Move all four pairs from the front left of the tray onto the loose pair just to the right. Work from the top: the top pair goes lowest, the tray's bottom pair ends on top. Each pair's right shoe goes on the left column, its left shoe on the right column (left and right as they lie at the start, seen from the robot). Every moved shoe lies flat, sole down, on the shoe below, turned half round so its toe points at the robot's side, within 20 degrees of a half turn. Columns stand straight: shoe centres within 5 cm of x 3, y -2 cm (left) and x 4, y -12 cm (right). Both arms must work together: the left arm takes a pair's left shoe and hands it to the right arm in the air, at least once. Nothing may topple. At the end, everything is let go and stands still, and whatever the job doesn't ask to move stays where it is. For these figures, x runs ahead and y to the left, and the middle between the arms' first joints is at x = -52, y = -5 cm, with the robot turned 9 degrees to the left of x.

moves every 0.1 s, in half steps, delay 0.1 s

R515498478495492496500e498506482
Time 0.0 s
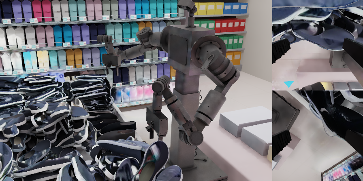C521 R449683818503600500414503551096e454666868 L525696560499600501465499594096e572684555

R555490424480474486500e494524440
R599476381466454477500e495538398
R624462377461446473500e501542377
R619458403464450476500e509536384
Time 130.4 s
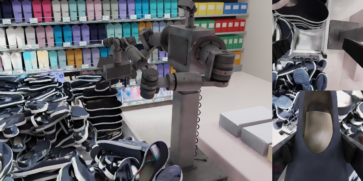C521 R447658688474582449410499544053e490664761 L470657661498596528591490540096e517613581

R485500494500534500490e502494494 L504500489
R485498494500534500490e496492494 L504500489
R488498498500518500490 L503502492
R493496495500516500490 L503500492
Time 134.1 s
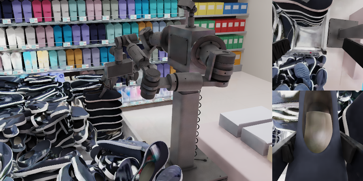C521 R436680685447583481465499594053e494666760 L473652654498596527591490541096e519612575

R502506501500500500512
R500500500500502500505e487500506
R500496500e485498505
R496484500
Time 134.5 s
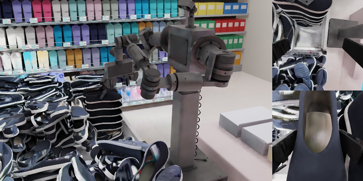C521 R437681685447583482466499594066e493666761 L473652654498596527591490541096e519612575

R497478501
R500474500
R501474498
R500474500
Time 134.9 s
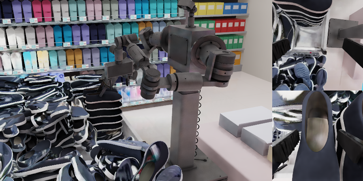C521 R436676685447583482466499594066e491664760 L473652654498596527591490541096e519612575

R500474500
R501474498500498500525
R500474500500498500525
R498474499499500502505
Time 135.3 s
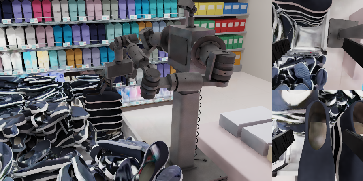C521 R436671685447583482466499594088e490661758 L473652654498596527591490541096e519612575

R498474499
R500474500
R501472498
R501474498
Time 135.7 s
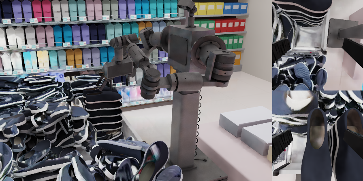C521 R436665685446582481466499594091e489658756 L473652654498596527591490541096e519612575

R500474500
R500484500
hold
hold
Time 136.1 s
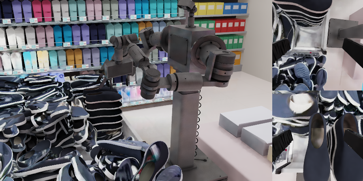C521 R436661685446582481466499594091e488655755 L473652654498596527591490541096e519612575

hold
hold
hold
hold
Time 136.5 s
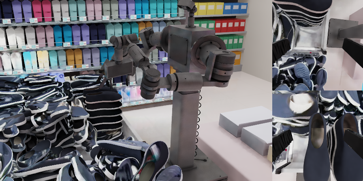C521 R436661685446582481466499594091e488655755 L473652654498596527591490541096e519612575

hold
hold
hold
hold
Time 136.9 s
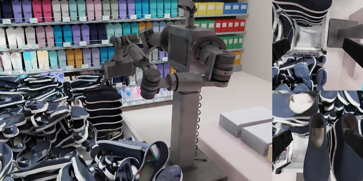C521 R436661685446582481466499594091e488655755 L473652654498596527591490541096e519612575

hold
hold
hold
hold
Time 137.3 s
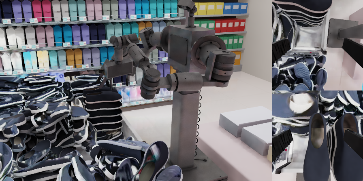C521 R436661685446582481466499594091e488655755 L473652654498596527591490541096e519612575

done
